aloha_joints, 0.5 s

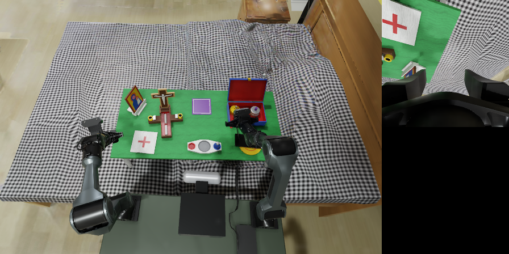R joints 9 119 -50 -5 -32 4, 490 -206 348, 84 18 -51, -21 98 -1, 16. L joints 20 68 -42 2 39 -1, 263 397 459, 49 18 -85, -34 94 0, 61. Camera -138 21 1347, 47 1 -88, 5 -100 2
[0.356, 1.187, -0.731, 0.035, 0.673, -0.014, 0.71, 0.163, 2.070, -0.868, -0.094, -0.559, 0.065, 0.19]

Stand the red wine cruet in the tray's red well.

[0.356, 1.187, -0.731, 0.035, 0.673, -0.014, 0.72, 0.235, 1.790, -0.834, -0.400, -0.346, 0.323, 0.11]
